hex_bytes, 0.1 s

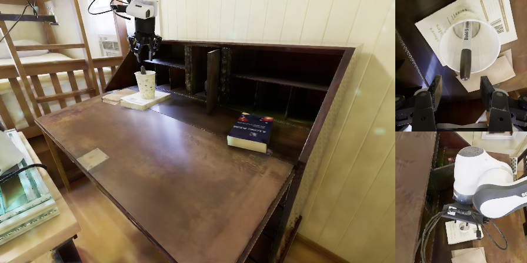R -225 107 868, -19 95 24, -80 0 -60, 46. Camera 284, 0 47 88, 100 0 0

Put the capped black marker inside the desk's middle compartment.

80080080080280780D740
